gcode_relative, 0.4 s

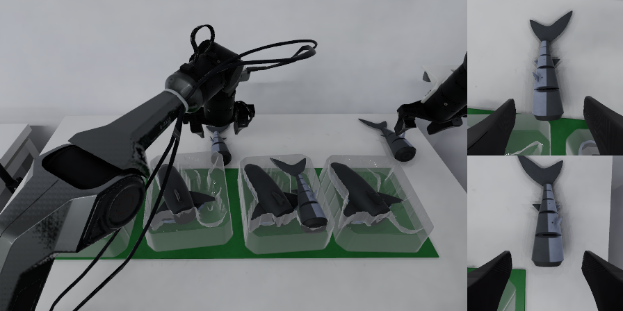R 517 -391 92, 34 1 -94, 1 -100 -1, 70. L 511 53 95, 41 3 -91, 14 -99 3, 68. Camera 7 26 507, 72 -1 -70, -1 -100 0

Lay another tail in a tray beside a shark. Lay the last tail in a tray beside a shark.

T1 G91 G1 X0.5 Y0.5 Z-13.1 A-0.1 B0.2 C-0.1 S70.3
T2 G91 G1 X2.4 Y-0.1 Z-9.8 A0.2 B0.9 C0.0 S69.7
